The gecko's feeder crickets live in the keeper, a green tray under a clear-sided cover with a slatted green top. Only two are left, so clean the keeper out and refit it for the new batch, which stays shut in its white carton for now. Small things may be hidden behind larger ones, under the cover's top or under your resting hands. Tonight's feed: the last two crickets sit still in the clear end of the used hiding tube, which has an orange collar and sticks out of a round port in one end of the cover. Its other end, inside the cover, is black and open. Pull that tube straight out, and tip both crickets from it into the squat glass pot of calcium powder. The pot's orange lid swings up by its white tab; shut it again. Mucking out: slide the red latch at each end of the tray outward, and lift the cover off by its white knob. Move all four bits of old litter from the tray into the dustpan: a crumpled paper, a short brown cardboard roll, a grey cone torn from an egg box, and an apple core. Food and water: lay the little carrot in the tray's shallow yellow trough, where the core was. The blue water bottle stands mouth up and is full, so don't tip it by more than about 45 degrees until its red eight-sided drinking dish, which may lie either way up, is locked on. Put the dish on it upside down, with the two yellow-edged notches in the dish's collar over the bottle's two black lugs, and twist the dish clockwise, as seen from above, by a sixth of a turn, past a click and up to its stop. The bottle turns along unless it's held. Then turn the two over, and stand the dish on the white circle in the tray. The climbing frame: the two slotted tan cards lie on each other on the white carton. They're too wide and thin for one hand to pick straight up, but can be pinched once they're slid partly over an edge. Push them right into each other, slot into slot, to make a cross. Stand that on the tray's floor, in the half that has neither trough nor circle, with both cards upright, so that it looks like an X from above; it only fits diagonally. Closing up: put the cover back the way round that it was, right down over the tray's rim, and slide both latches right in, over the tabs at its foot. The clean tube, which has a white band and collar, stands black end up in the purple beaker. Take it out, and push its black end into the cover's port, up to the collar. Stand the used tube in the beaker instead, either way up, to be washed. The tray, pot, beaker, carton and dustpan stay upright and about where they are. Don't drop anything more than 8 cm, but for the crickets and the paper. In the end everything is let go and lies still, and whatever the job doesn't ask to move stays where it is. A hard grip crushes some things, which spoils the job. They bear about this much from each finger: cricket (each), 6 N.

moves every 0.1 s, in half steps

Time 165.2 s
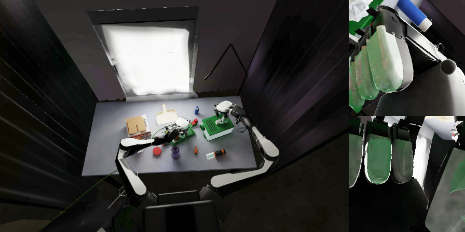C559 R575778408437572471535493406034 L516811397551585486544488589024

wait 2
L493468515
L488434531500498500490
L480428557502492498490
L470438576504488496490
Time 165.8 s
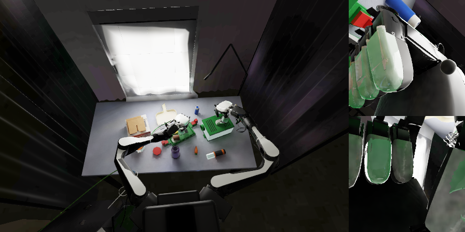C559 R575778408437572471535493406034 L515803402551585487543488590024

L471464564504490498490
L467482564502488500490
L467492568500484500490
L466494572500482498490
